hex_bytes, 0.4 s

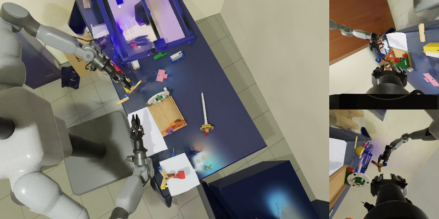R -152 1121 252, -12 -27 95, -36 -88 -30, 36. L -188 1135 416, 73 27 -63, 13 85 52, 35. Camera 1344, 0 97 25, 100 0 0

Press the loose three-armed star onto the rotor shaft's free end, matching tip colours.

7FB7F57FB80080080096978A8797AE74685081BFFF
